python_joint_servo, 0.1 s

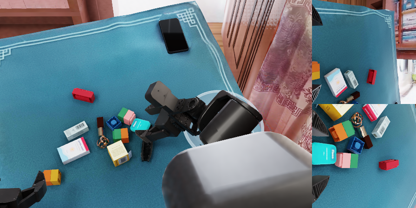R joints -18 -14 34 -123 8 78 35, 462 7 41, 46 53 -71, 78 -62 5, 68. L joints 23 13 30 -153 3 71 -40, 375 333 110, 79 -21 -57, -25 -97 0, 94. Camera 12 102 870, 51 -15 -85, -28 -96 0
right.servo_j([-0.323, -0.243, 0.597, -2.145, 0.148, 1.358, 0.611])
right.gripper.move(0.068)
left.servo_j([0.402, 0.236, 0.521, -2.668, 0.051, 1.232, -0.695])
left.gripper.move(0.094)

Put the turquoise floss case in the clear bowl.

right.servo_j([-0.314, -0.233, 0.605, -2.112, 0.151, 1.323, 0.597])
right.gripper.move(0.067)
